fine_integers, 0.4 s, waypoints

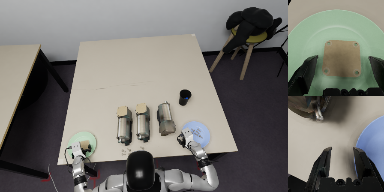R 248 -252 65, 58 25 -77, 38 -93 -2, 33. L 254 386 37, 77 13 -63, 17 -98 1, 81. Camera -86 -8 1174, 52 -2 -85, -7 -100 -2
24772,-25233,6475,-27780,-5334,-9915,3346,25418,38628,3734,-27684,-2477,-13207,8087

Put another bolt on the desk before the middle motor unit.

27609,-34895,4383,-29489,219,-10639,3458,25418,38629,3734,-27678,-2473,-13214,8180
